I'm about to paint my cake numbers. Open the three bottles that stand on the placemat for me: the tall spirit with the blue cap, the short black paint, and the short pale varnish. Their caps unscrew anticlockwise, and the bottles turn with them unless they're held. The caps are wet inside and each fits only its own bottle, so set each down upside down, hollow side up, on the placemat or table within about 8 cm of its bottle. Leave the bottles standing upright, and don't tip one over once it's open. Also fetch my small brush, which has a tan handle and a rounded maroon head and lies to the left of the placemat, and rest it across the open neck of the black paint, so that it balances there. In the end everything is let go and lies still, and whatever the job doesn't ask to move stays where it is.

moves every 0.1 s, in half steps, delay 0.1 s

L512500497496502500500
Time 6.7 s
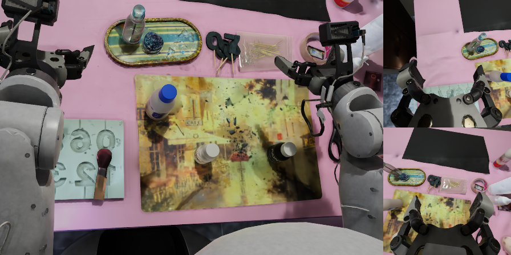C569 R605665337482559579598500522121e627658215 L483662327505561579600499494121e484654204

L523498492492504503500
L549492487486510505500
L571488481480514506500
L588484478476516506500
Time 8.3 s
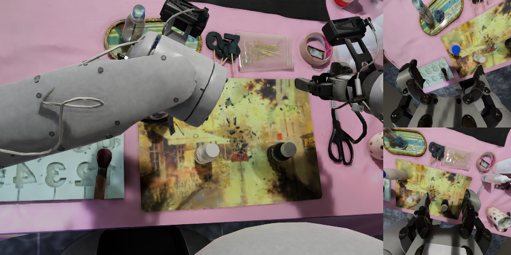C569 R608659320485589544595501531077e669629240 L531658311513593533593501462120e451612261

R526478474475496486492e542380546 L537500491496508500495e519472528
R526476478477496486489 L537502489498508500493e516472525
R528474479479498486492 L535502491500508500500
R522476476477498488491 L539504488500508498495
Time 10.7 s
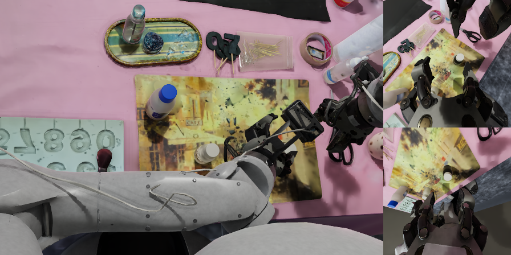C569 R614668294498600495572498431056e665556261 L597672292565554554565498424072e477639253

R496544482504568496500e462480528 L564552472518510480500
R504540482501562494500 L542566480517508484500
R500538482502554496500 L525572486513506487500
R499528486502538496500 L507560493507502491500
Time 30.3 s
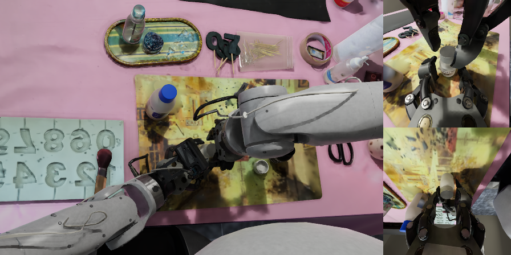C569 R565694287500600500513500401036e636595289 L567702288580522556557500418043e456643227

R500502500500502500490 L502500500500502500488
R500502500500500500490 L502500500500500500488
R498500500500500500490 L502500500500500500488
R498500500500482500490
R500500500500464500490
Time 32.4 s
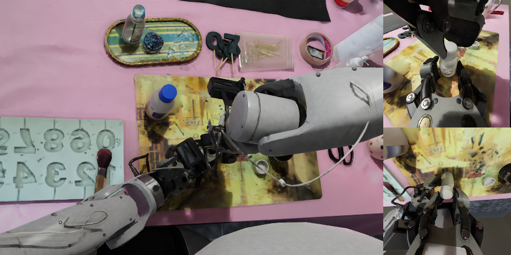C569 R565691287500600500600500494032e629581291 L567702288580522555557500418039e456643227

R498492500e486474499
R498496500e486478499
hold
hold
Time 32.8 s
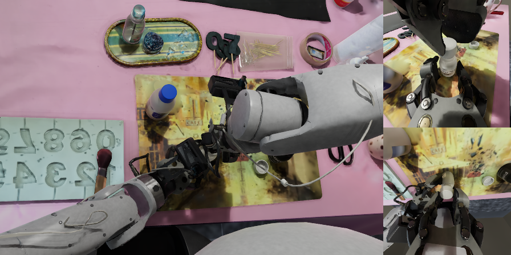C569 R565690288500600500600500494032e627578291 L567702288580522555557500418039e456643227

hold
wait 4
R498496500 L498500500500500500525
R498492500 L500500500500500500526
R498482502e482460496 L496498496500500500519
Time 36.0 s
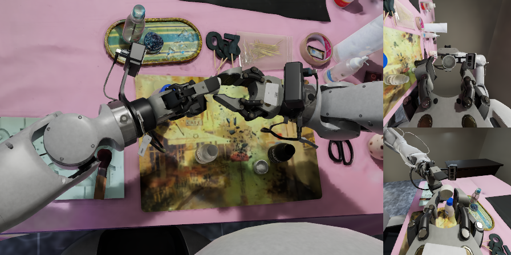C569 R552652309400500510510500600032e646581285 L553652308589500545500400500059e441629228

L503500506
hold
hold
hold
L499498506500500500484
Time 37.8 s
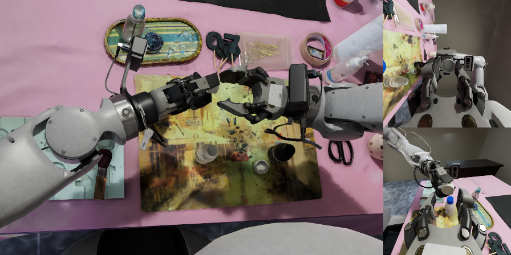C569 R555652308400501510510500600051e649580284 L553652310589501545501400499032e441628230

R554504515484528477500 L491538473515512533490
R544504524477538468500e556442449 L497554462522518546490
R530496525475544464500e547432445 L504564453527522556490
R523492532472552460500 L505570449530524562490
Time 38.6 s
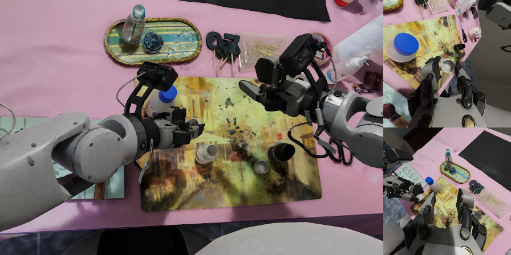C569 R571657319437558552570513570051e656558271 L551677295578554531562434459032e438622234

R504494520468546463500e458480520 L517566440528526560490
R500494520467550471500 L517566440528528560490
R497496514466552481500 L517568448525526554490
R495498509465554491500 L520570456522524548490
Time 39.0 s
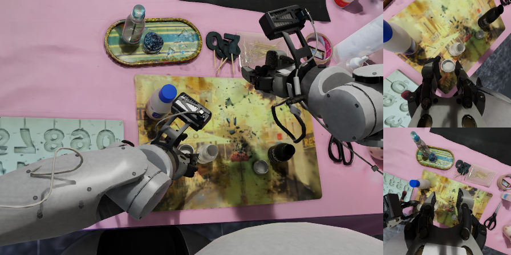C569 R574657323476583551593505536051e648553275 L552692285553578533574477437032e444626242

R494498505464558499500 L516572472515516535490
R492498503462562503500 L515566485510510521490e545534508
R494500503462564503500e456500520 L506552495505504510490e525530490
R494500505462562503500e447490515 L505538493
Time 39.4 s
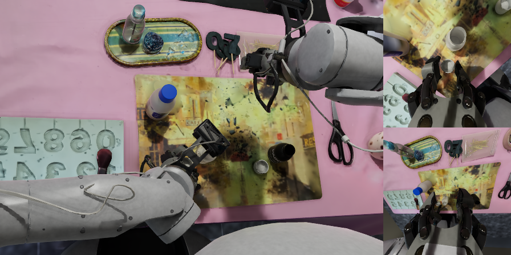C569 R574658322497596527598508484051e639556281 L556706280538584538570500429032e455631249

R501496508468556501500 L500520500
R501498508472552501500 L500510498
R500502504480536500500 L500504498
R505500508488522499500e457474496
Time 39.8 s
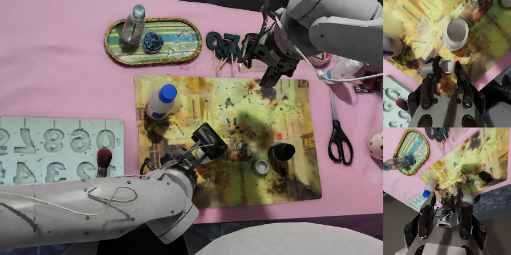C569 R573657322501600507587502451051e632554283 L556708281538584538570500429032e456632248

R505498506494512499500e465472491 L500502498500500500520
R507496507 L500502498498500502520
L498502498498500502515e501508490
Re492490497 Le499508488
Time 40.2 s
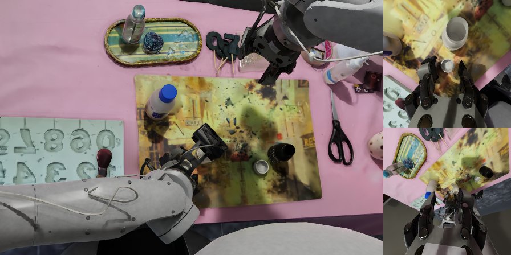C569 R574657322502600503584500445051e626551282 L556708281538585537570500429049e456633248

Re492492497
hold
hold
hold
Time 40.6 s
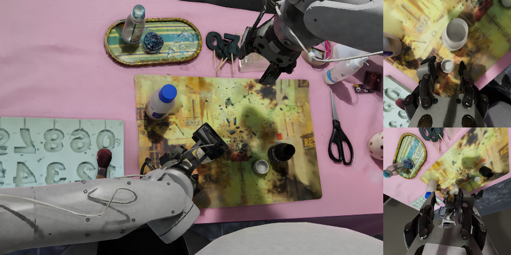C569 R574657322502600503583500445051e625550282 L556708281538585537570500429050e456633247

hold
hold
hold
hold
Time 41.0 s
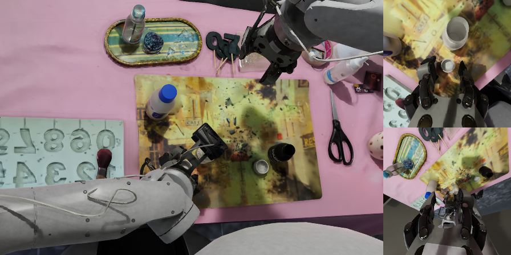C569 R574657322502600503583500445051e624550282 L556709280537585537570500429050e455633246

R484504495 L498490496504500496500
R467506491500504502500 L493480491507500493500
R430512482500508502500e419484495 L478466480519492484514
R403516473500510500500e389484492 L467458473530486477514
R389520470500510496500 L453466472536478473516
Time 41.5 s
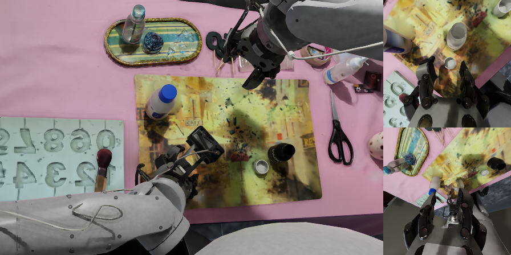C569 R561659318500600501579501439051e613549281 L552701279544573552574503433063e449633237

R381526469500512498500 L449468487543472468508e460508375
R399536471500512500500 L442478525540472472511e480512387
R423544475500512500500 L439488562536472475508
R461538488498510500500 L444486595534474477507
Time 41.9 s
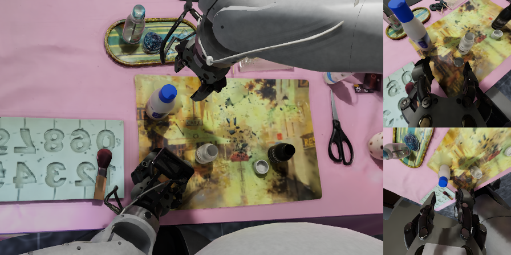C569 R542664313500600501573501432051e596551281 L543694283545546576585503447075e443634220

R486530495498506500500e502534520 L453490599530480479500
R498516502e520528522 L469488579523486486500
R496506496 L477496552513490491500e521518484
L492498523505496493500e512512483
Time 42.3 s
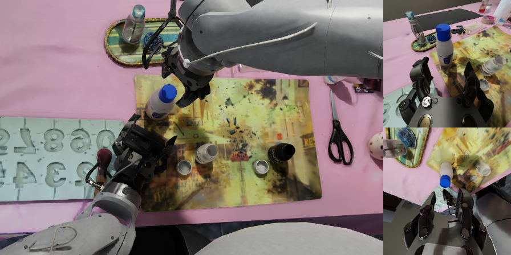C569 R539669312500600500570500429051e594556283 L535692300540524588591501459079e446637216

L495502507
hold
hold
hold
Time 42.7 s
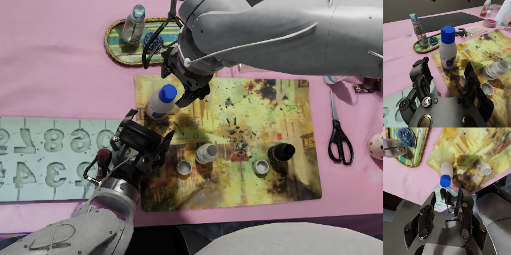C569 R539669312500600500570500429051e594557283 L534692302539522589592500460079e447638215

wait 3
R498506502 L503502508
R498514502 L505504516
R496528502 L513508531500500500493
R496540502e508544521 L518512543500500500493
R498542500e512550523 L520510548500498500493
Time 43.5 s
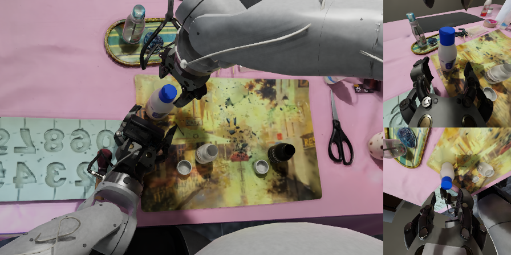C569 R538673313500600500570500429051e594560284 L536693306539522589592500460076e450640217

R496540496 L518510547
R496530498 L515506535
R498522498 L508506525
R500516500e511524511 L505504516
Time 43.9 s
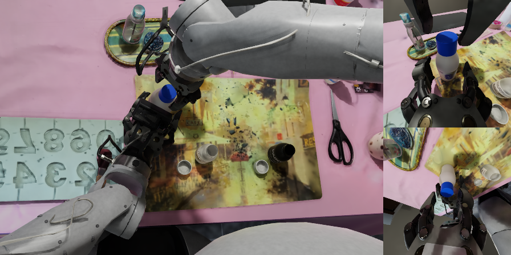C569 R538679313500600500570500429051e595567287 L540695314539522590592500460071e455643221

R500512500e515524511 L503502510
R498506496500502500470 L500500504500500500471
R500500498500500500470 L500500502500500500471
R498500498500500500480 L500500502500500500481
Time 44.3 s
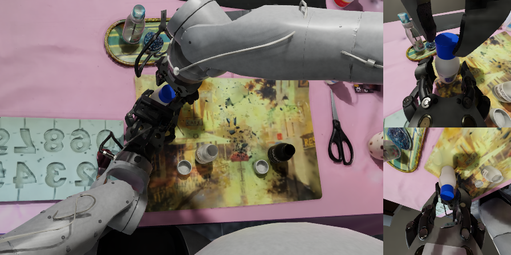C569 R538681313500600500570500429038e596570289 L540695315538522590592500461058e456643222

R498500498500500500487 L502500500500502500486
R498498498500500500487 L502500500500502500486
R498500498498500502487 L502500500500500500486
R498500498498482502490
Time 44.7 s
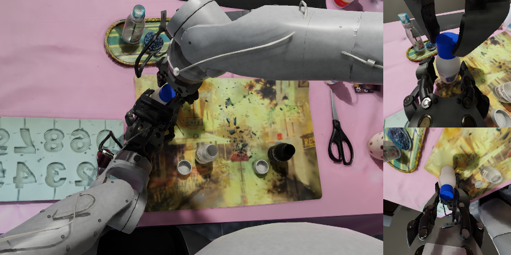C569 R538681313500600501570500429034e596570289 L540695316538522590592500460056e456643222

R498500496500464500490
R498498496500450500490
R498498498498442500490
R498500498498440502490
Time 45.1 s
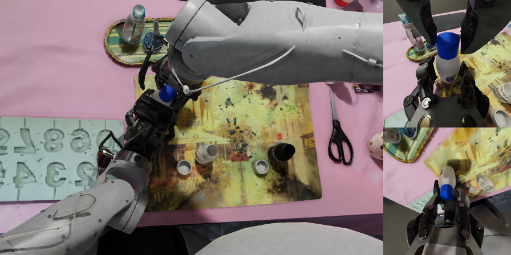C569 R538681313501600501588500453034e597571289 L540695316538522590592500461056e456643222

R496500498498438502490e491490495
R496498496498438500490e473472486
R498498498500434498490
R498498498500434500490
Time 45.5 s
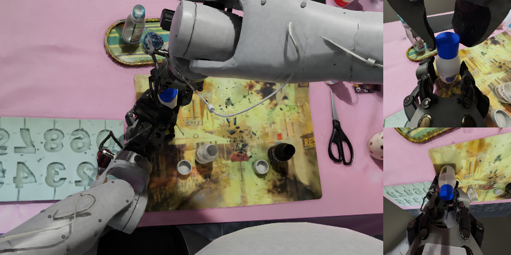C569 R538681313500600500600500498034e596570289 L540695316538522590592500461056e456643222

R498498498500434500490
R498498498502436500490
R498498498502438500490e498498498
R498494498500460500490e511504505
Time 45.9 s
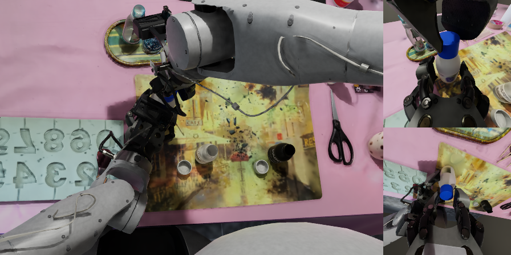C569 R538681313500600501590500544034e592567286 L540695316538522590592500461056e456643222

R498494498498486502490
R498488498
R498484498
R498480498
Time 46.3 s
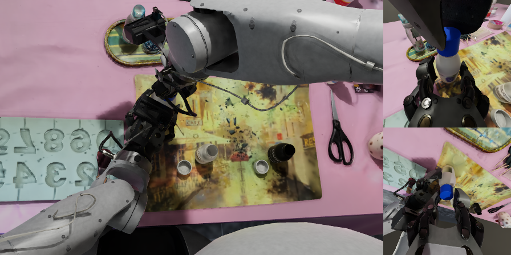C569 R538679313500600500584500555034e594566287 L540695316538522590592500461056e456643222

R498478498
R498478498e518498504
R498478498e519500506
R500488500
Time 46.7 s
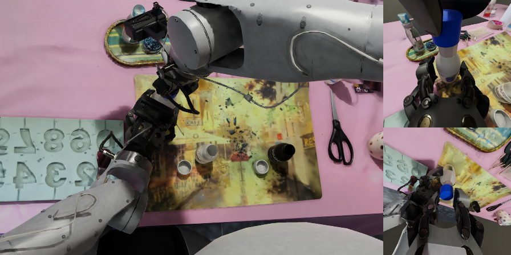C569 R538675313500600500583500555034e595565287 L540695316539522590592500460056e456643222

R504496502
R504500504
R502500504
R502500504
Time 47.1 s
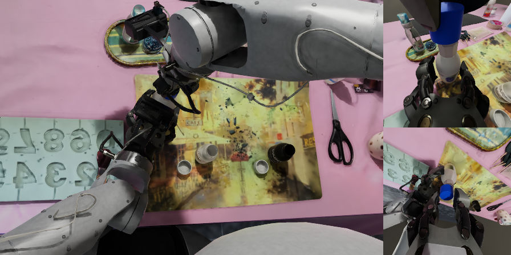C569 R538674313499600500584501555034e597565287 L540695315539522590592500460056e456643222

R502500504
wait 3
R500496502 L498500500500500500523
R500492502 L498500500500500500523
R500482500 L496498496500500500518
R500474498 L495494490
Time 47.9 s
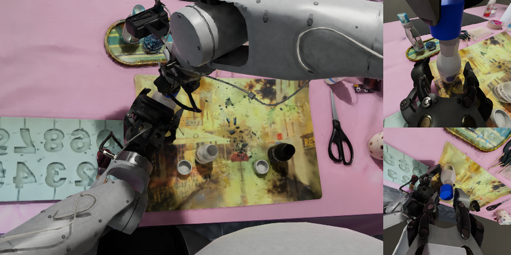C569 R538673313500600500584500555034e597564287 L540695315539522590592500460076e455643222

R498470498502496504490 L488488475
R498470500505494510490 L482484459
R494476503513484527490e573486507 L480476452495502494500
R494480503520478540490e603494511 L477470450491502487500
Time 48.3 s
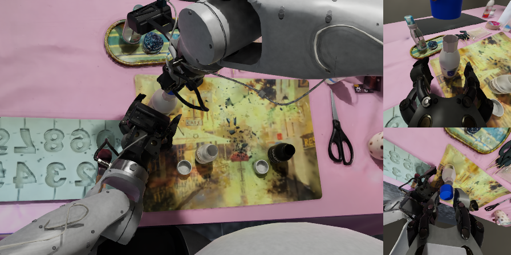C569 R537668314493600504581503559034e602560286 L537692310539522590592499461078e451641219

R496484496521472552490 L475460470483504469493
R494486499526466560490 L477456486476504454493
R502490498526468560490 L472446507471504444492
R504496496524468560490 L475444512466506437495
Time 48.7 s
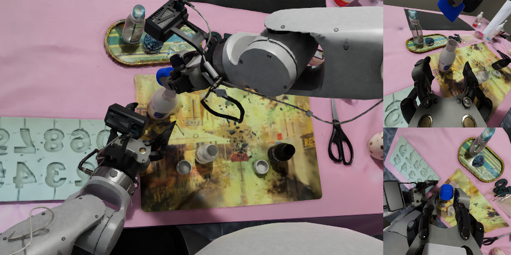C569 R533663315448583517556518581034e626563287 L534683304550524583584462460071e442633213

R504498496524468560490e600574495 L472442519466504435493e470468481
R504500500523470558490e584588494 L473444516466504435495e478474480
R502500500524470560490 L471444515466504435494
R502502504526470560490 L471444517466506437500
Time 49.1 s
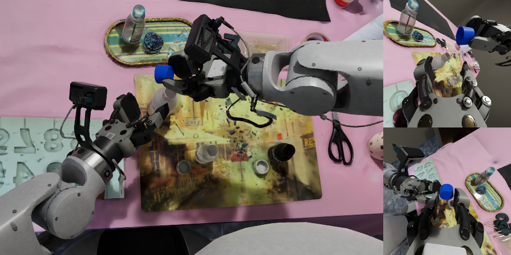C569 R531660315416553514527519594034e641575287 L530672306563517576556422471064e437627210

R504506504523470558490 L473448516466506439495
R503508506523470554490 L476450518466504441500
R499508506520476542490e478594502 L490460525473504450500
R494508503513482533490e474578500 L501468530480502462500
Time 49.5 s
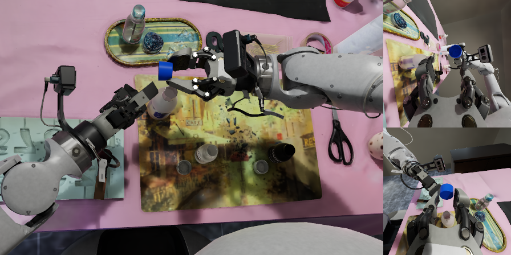C569 R531658315401512498498505600034e642592287 L526662309571505570514401493059e434624211

R496502502506492520490 L517480535490500479500
R496506500503498506490 L530488537497500492500
L527494530e525532512
L520498518e521524506
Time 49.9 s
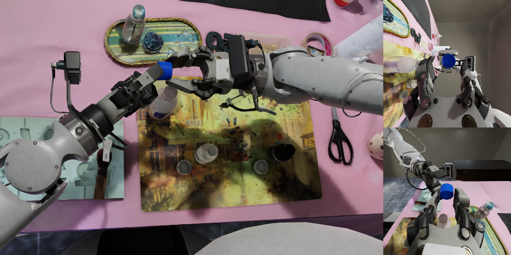C569 R531658315400501492492500600034e639601287 L530658315572500569501400500058e437628214

L507500509
L501500506
hold
hold
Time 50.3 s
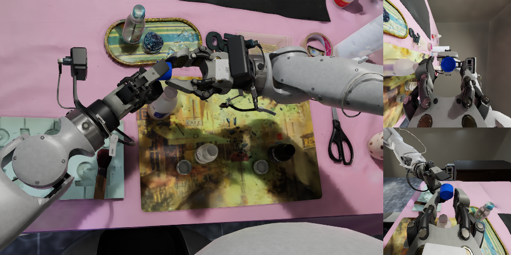C569 R531658315400501492492500600034e639601287 L531658317572500569500400500058e439630214

hold
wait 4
L502498502500500500485
L504496502500500500485
L502496502500500500468
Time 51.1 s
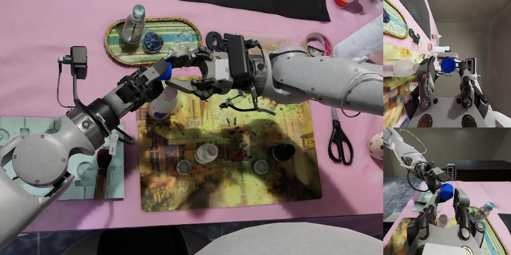C569 R531658315400501492492500600034e639601287 L531658317572500569500400500049e440631215

L502496500502500500475
L502498500502500500485
L502498500500500500487
L502498500500502500487
